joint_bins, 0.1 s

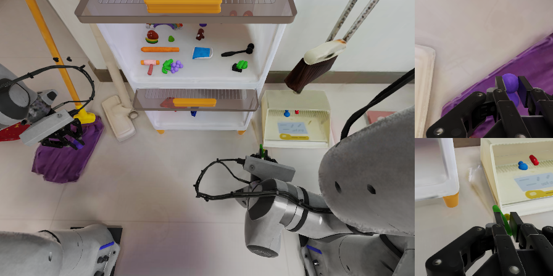R joints 45 10 17 -164 -101 116 -9, 315 -191 71, 86 -22 -45, -25 -97 -1, 17. L joints -3 0 25 -153 -9 140 -16, 340 500 74, -17 -17 -97, -69 73 0, 24. Camera 66 3 711, 43 1 -90, 2 -100 -1

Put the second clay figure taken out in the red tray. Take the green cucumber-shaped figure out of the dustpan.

131 131 130 132 127 126 126 0 130 132 130 133 127 126 133 1
